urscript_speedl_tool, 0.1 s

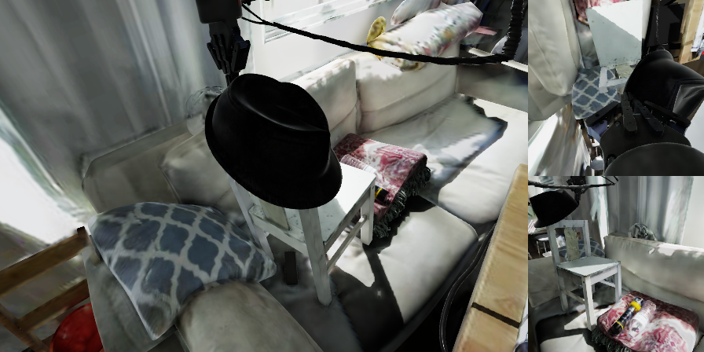R -74 245 513, 7 97 -23, 57 -23 -79, 4. Camera 842, -4 69 73, 100 6 0

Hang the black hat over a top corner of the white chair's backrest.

speedl(in_tool([-0.001, -0.026, 0.099, 0.00, 0.04, -0.02]), a=5)
rq_move(255)
